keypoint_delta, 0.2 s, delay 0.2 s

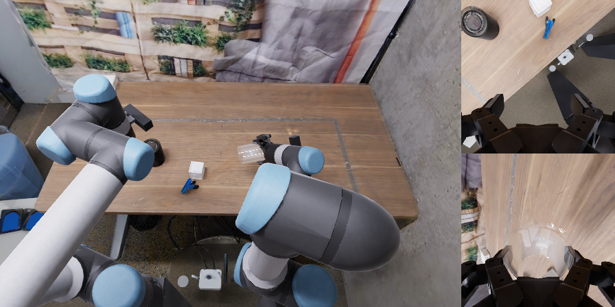R 101 855 603, -45 68 58, 24 72 -65, 66. L -286 697 454, 2 100 0, 74 -1 -67, 85. Camera 1010, 0 82 57, 100 0 0

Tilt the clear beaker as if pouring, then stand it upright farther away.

R471500515558559475559491527 L500500500
